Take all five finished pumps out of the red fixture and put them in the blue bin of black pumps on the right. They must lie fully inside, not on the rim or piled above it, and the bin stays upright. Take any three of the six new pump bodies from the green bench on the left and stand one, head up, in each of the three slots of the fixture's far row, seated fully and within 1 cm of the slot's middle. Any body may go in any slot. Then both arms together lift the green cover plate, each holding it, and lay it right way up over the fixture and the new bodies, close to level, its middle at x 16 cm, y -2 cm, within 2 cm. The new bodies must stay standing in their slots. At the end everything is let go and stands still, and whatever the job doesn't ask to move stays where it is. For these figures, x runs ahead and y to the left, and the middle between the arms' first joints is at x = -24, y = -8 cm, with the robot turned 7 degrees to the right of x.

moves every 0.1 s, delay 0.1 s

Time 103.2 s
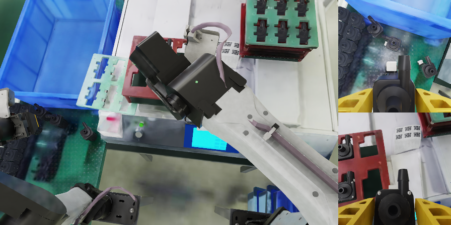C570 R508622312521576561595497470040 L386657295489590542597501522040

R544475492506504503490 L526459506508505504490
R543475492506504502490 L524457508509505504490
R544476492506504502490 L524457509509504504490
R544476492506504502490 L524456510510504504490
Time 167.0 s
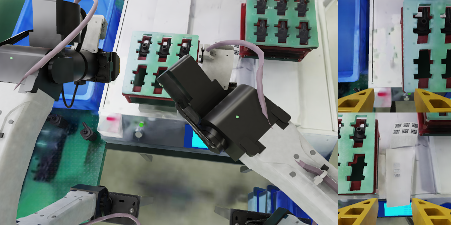C570 R514622303514576564599494485033 L451624321508585551599499486039

R497504503 L501502503
R496504503 L501501503
R496502502 L501501503
R497500502 L501500503
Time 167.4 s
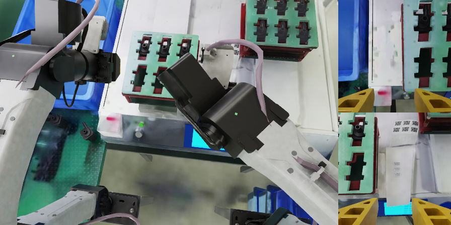C570 R514623304514577562599495485033 L451625321507586550599500486039

R498500502 L501499502
R498500502 L500499502
R498500502 L500499502
R498500502 L501499502
R498500502 L501499502
R498500502 L500499502
R499499502 L500499502
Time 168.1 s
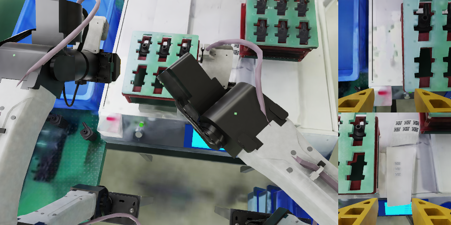C570 R513624304514577562599495485033 L451625322507586550599500486039

R499498501 L501499502
R499498501 L501499502
R499498501 L501499502
R499498501 L500499502
R499498501 L500499502
R499498501 L501499502
R499498501 L501499502
R499498501 L500499502
R499498501
R499498501
R499497501
R499497501
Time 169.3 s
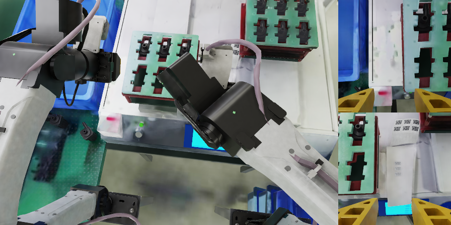C570 R513624304514577562599495484033 L451625322507586550599500485039

R499497501
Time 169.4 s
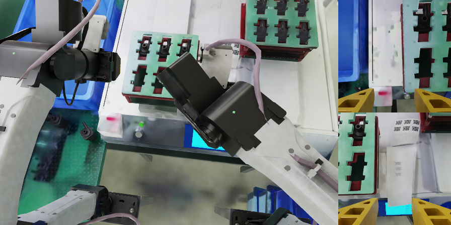C570 R513624304514577562599495484033 L451625322508586550599500485039

done
